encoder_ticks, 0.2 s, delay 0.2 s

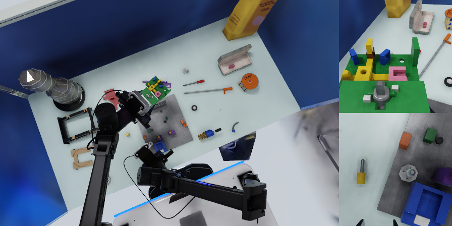R joints 62 109 82 -41 17 40, 260 58 83, 43 16 -89, 30 -95 -3, 24. L joints -22 114 99 -16 38 28, 471 -19 226, 36 -84 -42, -93 -34 -10, 68. Camera 284 -35 968, 14 -6 -99, -37 -93 0
2751,3286,2983,1579,2246,2507,24,1793,3348,3172,1867,2486,2368,68

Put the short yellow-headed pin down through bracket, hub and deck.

2779,3345,3020,1599,2283,2549,25,1793,3351,3175,1866,2493,2369,27
